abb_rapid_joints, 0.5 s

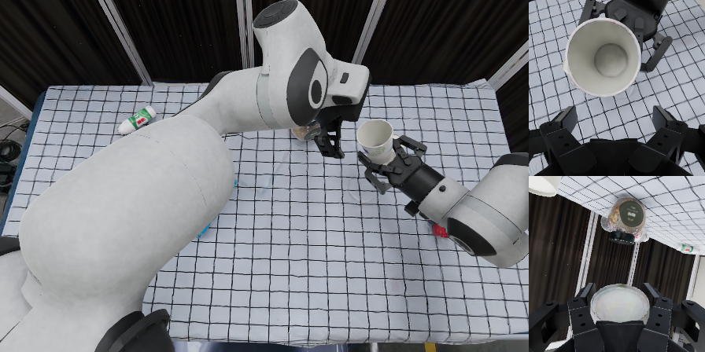R joints -38 19 19 -136 108 118 -33, 589 -260 183, 72 66 -21, -69 70 -19, 53. L joints -24 35 -7 -86 -31 124 53, 595 -192 220, -13 -48 -87, -94 33 -4, 85. Camera 261 -35 858, 35 2 -94, 3 -100 -1
T_ROB_R: MoveAbsJ [-38.0,19.1,18.8,-136.0,108.3,117.9,-33.4], vmax, fine, tool0;
T_ROB_R: g_MoveTo 53.4;
T_ROB_L: MoveAbsJ [-23.9,34.7,-6.7,-85.7,-31.0,123.6,52.6], vmax, fine, tool0;
T_ROB_L: g_MoveTo 85.0;

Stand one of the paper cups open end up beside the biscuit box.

T_ROB_R: MoveAbsJ [-37.9,19.1,18.7,-135.9,108.3,117.8,-33.3], vmax, fine, tool0;
T_ROB_R: g_MoveTo 53.6;
T_ROB_L: MoveAbsJ [-25.2,38.3,-5.2,-76.0,-26.3,115.4,48.8], vmax, fine, tool0;
T_ROB_L: g_MoveTo 84.5;
